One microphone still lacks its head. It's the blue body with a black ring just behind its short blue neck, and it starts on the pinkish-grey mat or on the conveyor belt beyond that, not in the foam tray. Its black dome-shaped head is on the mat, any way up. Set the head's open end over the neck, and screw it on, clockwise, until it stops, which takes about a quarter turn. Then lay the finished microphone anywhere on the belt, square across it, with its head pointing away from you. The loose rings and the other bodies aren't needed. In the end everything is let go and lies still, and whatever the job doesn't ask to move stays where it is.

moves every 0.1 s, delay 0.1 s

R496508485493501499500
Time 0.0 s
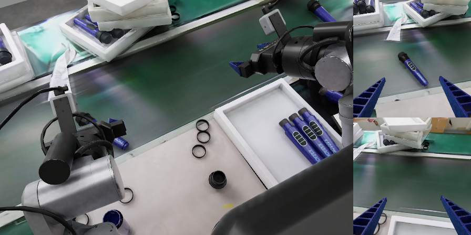C559 R545632378452556568581498558104e600629289 L446638327475560576594498533104e485631228

R491516470486501498500
R485521458477501496468e489495526
R485525453469503493468e517482560
R486523457468504491481
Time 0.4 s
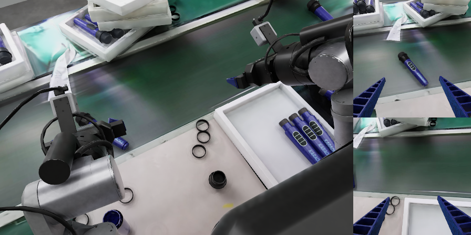C559 R541640364457574551583511554083e599627296 L446638327475560576594498533104e485631228

R491524459467505488500e536443591
R494526459466506484500e509444574
R495525461466507483500e485458551
R493523464470507483500
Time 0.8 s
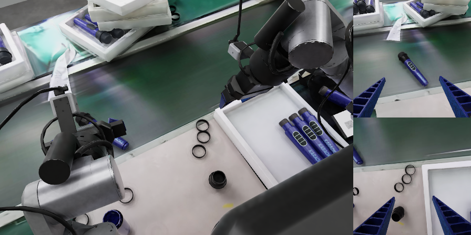C559 R535649346472595512589522539073e607611325 L446638327475560576594498533104e485631228

R492524464471508483500
R490526459471508482500
R490528456471508481500
R491530455476506483500
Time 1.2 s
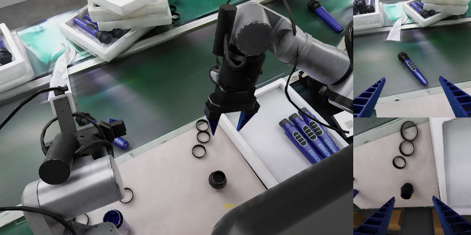C559 R531659329495595470597512521073e593604332 L446638327475560576594498533104e485631228

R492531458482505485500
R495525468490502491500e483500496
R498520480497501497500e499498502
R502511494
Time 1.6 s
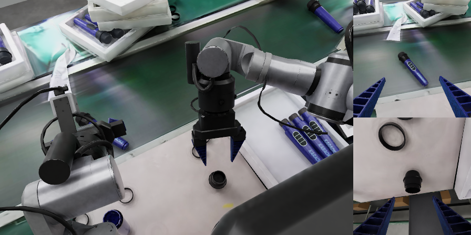C559 R528670313507586450599500515073e580605329 L446638327475560576594498533104e485631228

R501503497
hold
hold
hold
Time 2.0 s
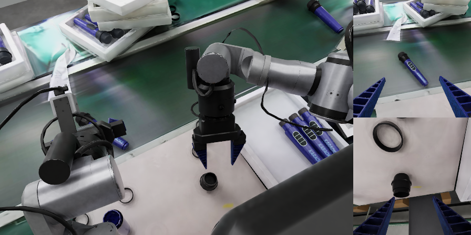C559 R528672312508586450599500514073e581605329 L446638327475560576594498533104e485631228

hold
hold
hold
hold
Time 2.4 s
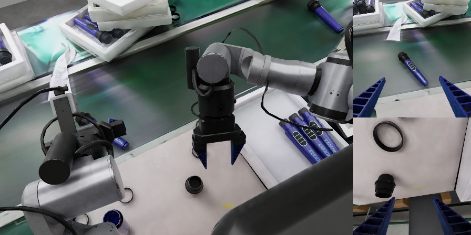C559 R528672312508586450599500514073e581605329 L446638327475560576594498533104e485631228

hold
R492501498500502500500
R483501496501504500500
R473502495501507501500
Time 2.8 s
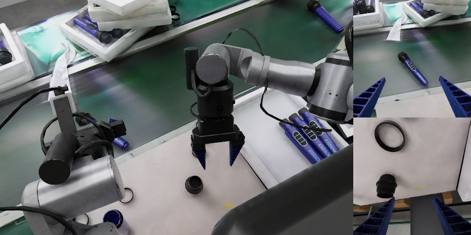C559 R526672311507586450599500512073e580605329 L446638327475560576594498533104e485631228

R468502495500510501500e485491502
R470507493500509500500e484491501
R475514493501507499500
R486518488500504500500
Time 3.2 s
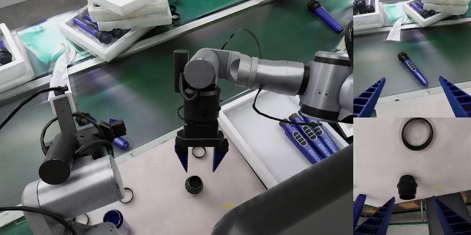C559 R514675308499587450600501500072e574603328 L446638327475560576594498533104e485631228

R496521489
R501520490
R500516491
R500511494e498499500
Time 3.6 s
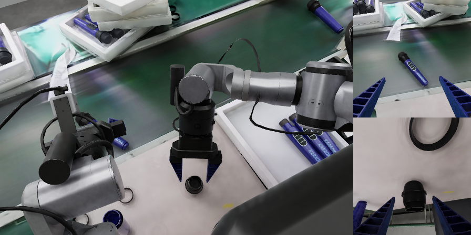C559 R511682304498587450600501497073e571606325 L446638327475560576594498533104e485631228

R501508495e498497502
R502505500501500499460
R501503500501500499460
R499501501500500500460
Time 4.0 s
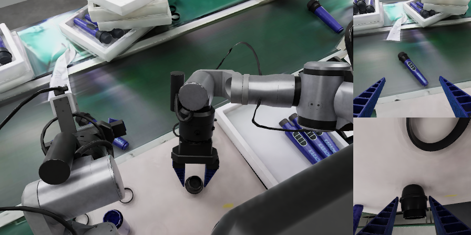C559 R511685302498587450600500497055e571606325 L446638327475560576594498533104e485631228

R499500501500500500460
R499500501500500500460
R499500501501500500460
hold
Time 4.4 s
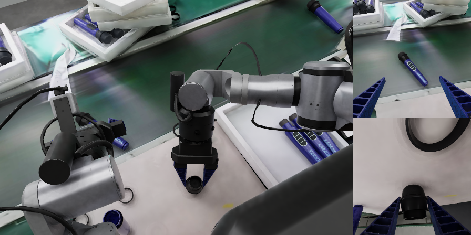C559 R511685302498587450600500497051e571606325 L446638327475560576594498533104e485631228

hold
hold
hold
R499486501500497505490 L509498493500502496500
R498471501501494510490 L518496486500505491500
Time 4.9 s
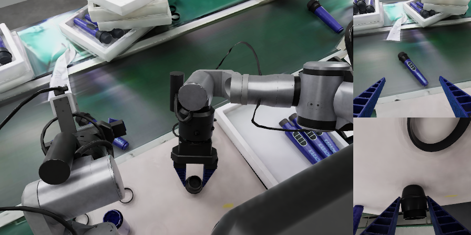C559 R511684302498587451600502498051e572606325 L447638327477561576595497532104e483630227

R495465502503486524490 L519496483500509483468e471492481
R492466501505479535490 L517496484500513476468e458487481
R493469502509478538490 L511499484497514475482
R492471501511479537490 L510498487496513475500
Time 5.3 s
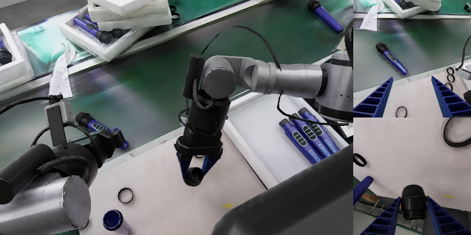C559 R508670304471584454586544526051e589606330 L458637320513563576593465513073e472626222

R492474502515480536490 L510497490495513475500e466484503
R491476503517481536490 L511498491494514474500e464481503
R492476502520483534490 L511500491493514474500
R492477504523485533490e538510480 L513500491492515474500
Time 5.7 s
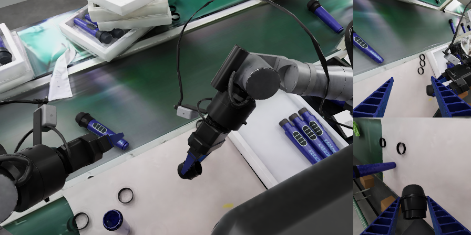C559 R505661306445574461549566557051e605608328 L463635316547558566577436500073e460621224

R491476502525486533490e536511477 L514499492491516475500e472480519
R491476504527488532490 L515499492490516476500e472477522
R490476505530490529490 L515502491488517477500
R489475505531492528490 L517500492488518477500
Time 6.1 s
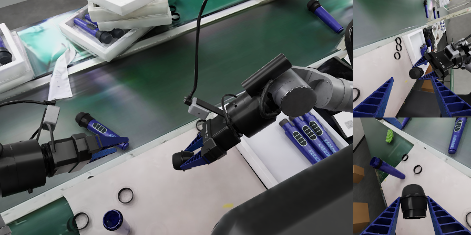C559 R500651309420554474504548588051e619611320 L470634312580542544549413495073e450613234

R487475503529494525490 L518499495489516480500
R487477504527497521490e510510478 L518502495488515483500
R485480502518499513490e498512485 L517504496491510489500
R484485501508500506490 L514507498493505496500
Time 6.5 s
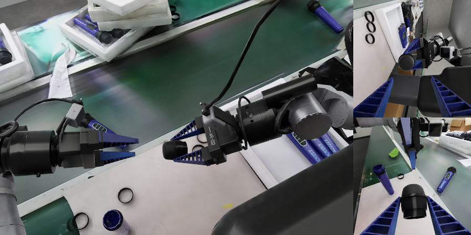C559 R495641311407533486487506599051e626613313 L478633310596521519522402500073e445604248

R490491501503500503490 L509503499498503498500
R497497501 L504500500
hold
hold
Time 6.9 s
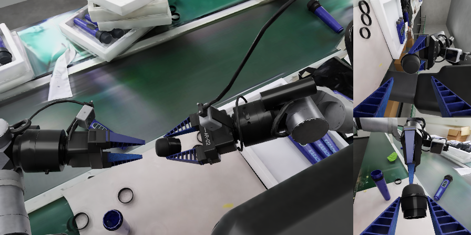C559 R492638311405530488487501599051e624615312 L481635309597519514519402502073e445602251

hold
L505503502
L511506504
L517507504499500501500
L519507503
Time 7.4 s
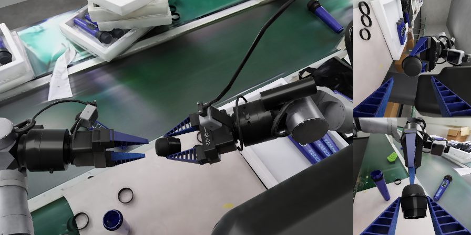C559 R492638311405530488487501599051e624615311 L484636311597520515519402503073e446603251

L517505501e497500492
L515503501e495497494
L509504499
L507502500
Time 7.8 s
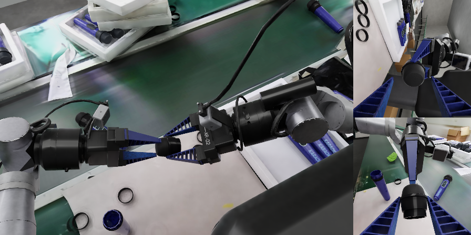C559 R492638311405530488487501599051e624615311 L490638312597520515520402503073e445604248

L504502500500500500460
L504501500500500500460
L503501500500500500460
L501501500500500500460e497496500
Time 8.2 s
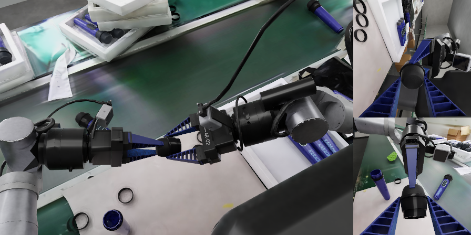C559 R492638311406531488487501599051e624615311 L491638312597520515520402503043e445604248

L501500500500500500460e497496500
L501500499500501500460
hold
hold
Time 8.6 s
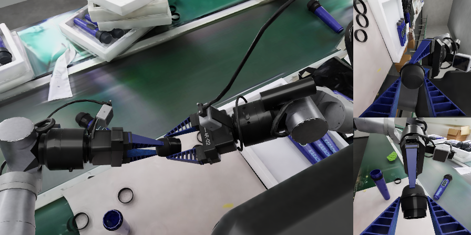C559 R492638311406531488488501599051e624615311 L492638312597520515520402503043e444603248

hold
hold
R500499500500499500521
R500499500500499500521
R500500500500500500517
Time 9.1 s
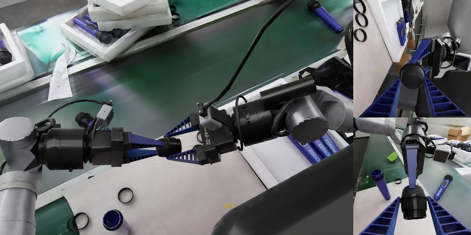C559 R492638311405530487487501599061e624615312 L492638312597520514520402503043e445603248

R501503500
R501503500
R501503499
R501503499
R509503498 L487497498493498501490
R517502497 L475494496487496501490
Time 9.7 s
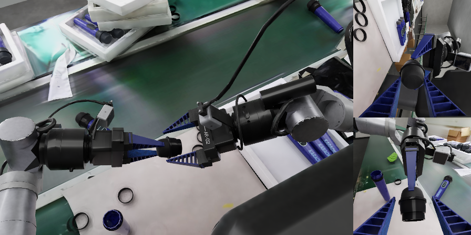C559 R492637311405530487487500599071e624615312 L491638311597520514520402505043e444603248

R515510486 L471492496471490502490
R510516477500500501500 L476493495457486502490
R503521470499498502500 L480493494454484502490
R498522471498498503500 L483494495454483502490
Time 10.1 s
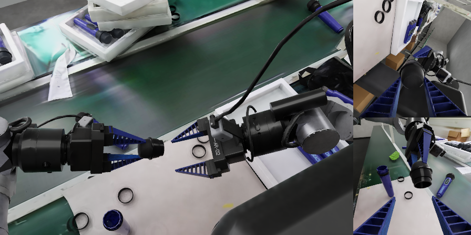C559 R496642303405528487486499599071e628615307 L480635310593532518515423561043e438595244

R494524473498498503500 L484494495456481502490
R492525473498497503500 L485494495457479502490
R490524474498497504495 L485495494457477501490
R489524475499497504495 L486496494457475500490
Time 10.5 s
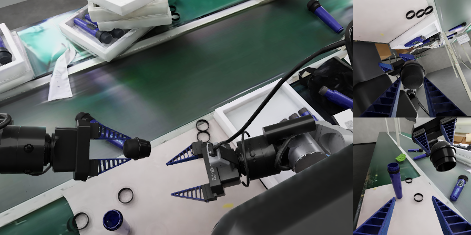C559 R493648294404521484483500599070e626617305 L474632309587545520494471595043e433587238

R487525475499496504500 L486495494459474500490
R486524476499496504500 L486493495460473500490
R485525478500496503500 L485493495461471500490
R484524478499497503500 L484493494462469500490
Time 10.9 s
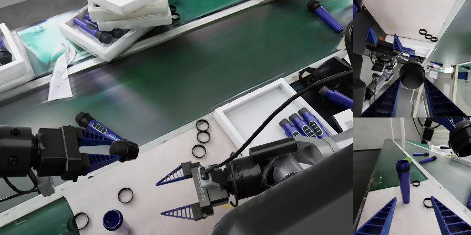C559 R487656285403513479479500598066e616618311 L467630307578558521454531584043e429575231

R483522482 L484493494467471500490
R483521485500498500500 L484492494471473500490
R487514491 L487493495479480500490
R491512495 L489494496486486500490
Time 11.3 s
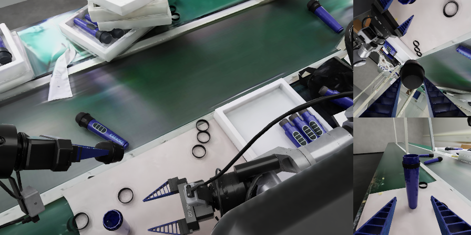C559 R479663278403509477476500597066e604620313 L460628305569569522429560536043e428564226

R496507498 L494497498493493500490
R499504500 L498499499
R501503500
R501503500
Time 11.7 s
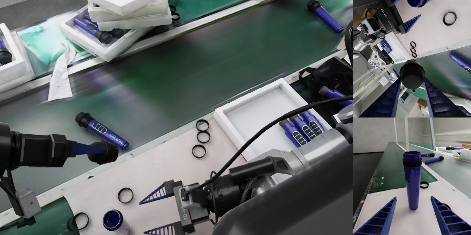C559 R477665277403510476476500597066e601621312 L458626304567571522426563524043e428561225

R501503500
R501503500
R501503500
R501502499
R501502499
R501502500
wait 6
R491502497
R482503494
R474501492500501500500
R472503494
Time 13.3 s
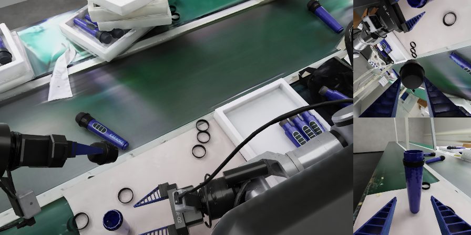C559 R472666275403510476476500597066e597622310 L458627304567571522426563523043e428561225

R476503495
R481503497
R487502498
R490501499
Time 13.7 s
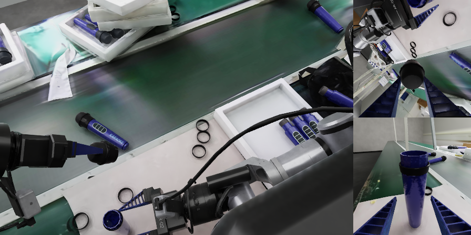C559 R464667273403511477477500597066e589624307 L458627304567571522426563523043e428561225

R494501500500501500460
R496499499500500500460
R498500499500500500460
R499500499500500500466
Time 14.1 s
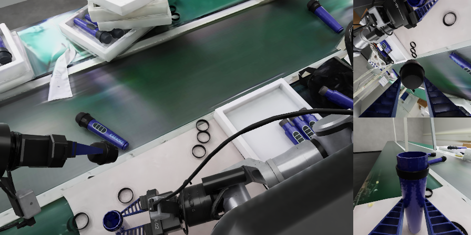C559 R461667273403511477477500597034e586624306 L458627304567571522426563523043e428561225

R500500499500500500466
R500500500500500500466
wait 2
R504487505 L501499501500499500490
R508474510 L502499502499498500490
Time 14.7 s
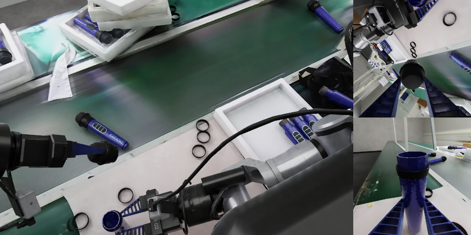C559 R462667273403511477476499597034e588624305 L458626304567571522426563523043e428561225

R518472528502500491490 L508502504497497499490
R528478541504499482490 L513506507496496498490
R536484555506500475490e529504486 L515508507496495498490
R538490560509500470490e509494513 L515508506495495498490
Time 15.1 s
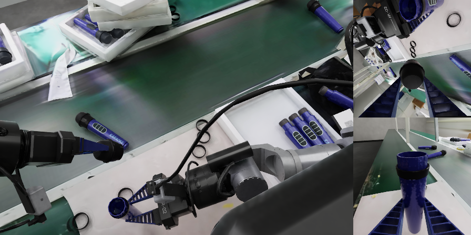C559 R469661281408528474473500596034e598626303 L461628306567571523426565515043e428561226

R537495558510499469490 L515509505495495498490
R533495555510498471490 L515510506496495499490
R527496548509497478490 L513509505497497499490
R524499542506497482490 L512508504498498499490
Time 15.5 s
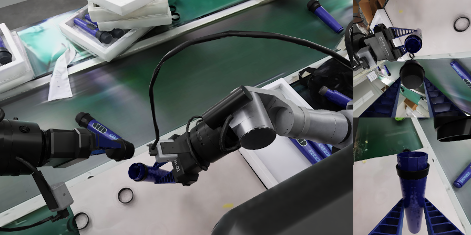C559 R485661303429567478471501596034e597621313 L466632308566571524426567504043e428563226

R516499533504499489490 L509507504
R506495523502500497490 L507505502
R502496509 L504502501
R500498505 L502500501
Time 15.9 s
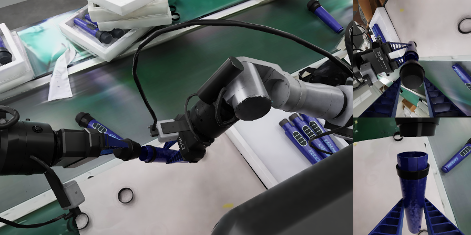C559 R491661314440577480469500595034e595614322 L469634309566571524426568502043e428564227

hold
hold
hold
hold
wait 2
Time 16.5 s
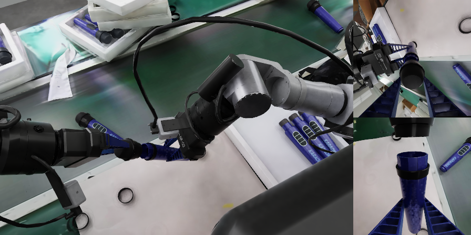C559 R491660315439577480469500595034e595614323 L470634309566571524427568502043e428564228

hold
L502502500
L504503501
L506503501
L506503500
L504502500
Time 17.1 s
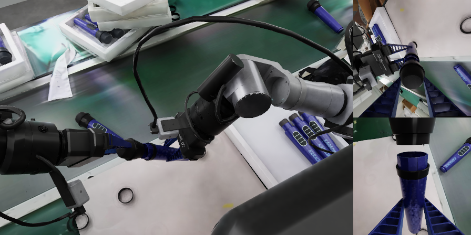C559 R491660315439577480469500595034e595614323 L471635310566571524426568502043e428565228

L504503500
L505504501
L505505501
L503503500
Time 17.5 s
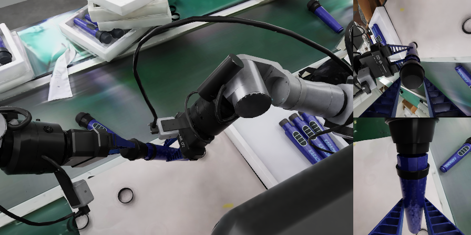C559 R491660315439577480469500595034e595614323 L473637310566571524426568502043e428565228

L503503500
L504504500
L505505500
L504503500
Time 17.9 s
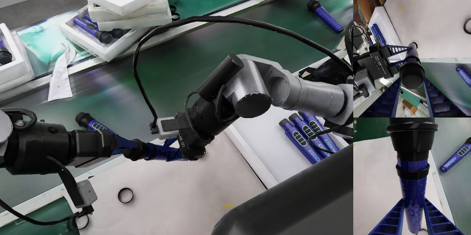C559 R491660315439577480469500595034e595614323 L474638311566571524426568502043e428566229

L504503500
L504504501
L505505501
L503503500
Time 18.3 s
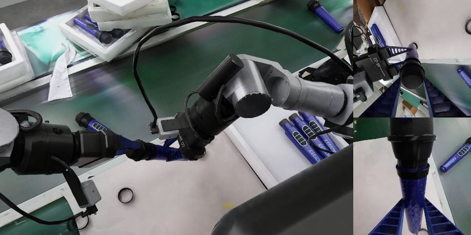C559 R491660315439577480469500595034e595614323 L475639311566571524426568502043e428567229

hold
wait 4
L502501500
L503502501
L503503501
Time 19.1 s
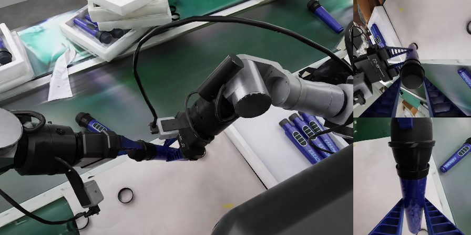C559 R491660315439577480469500595034e595614323 L476640311566571524426568502043e428568230

L503503501508509503490
L503502501516518506490
L503501500518520506490
R499499499 L503501500519520506490
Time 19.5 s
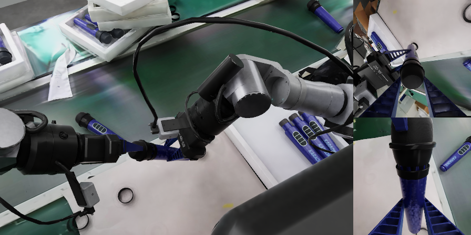C559 R491661315440577480469500595034e595614323 L476641311566572524425561525043e428569230

R499499499 L503501500519520506490
R499498499 L503501499518520506490
R498498499 L503501499518520506490
R498498499 L503501500518520506490
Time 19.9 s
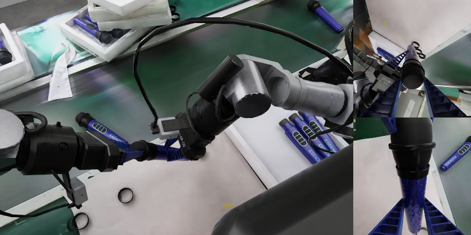C559 R491661315440577480469500595034e595614323 L477641311566571524433541562043e428572230

R499499499 L503501500518520506490
L503501500518520506490
L503501500518520506490
L503501500518520506490
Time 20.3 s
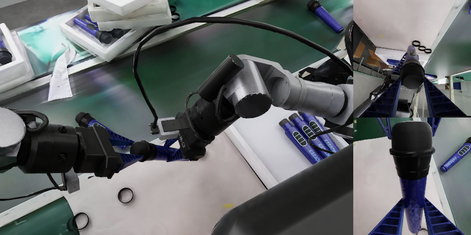C559 R491661315440577480469500595034e595614322 L478641311566571524457510590043e429575231

L504501500519520506490
L504502500519520506490e503514501
R498498500 L503502499518520506490e503514501
R498498500 L502501499518520506490
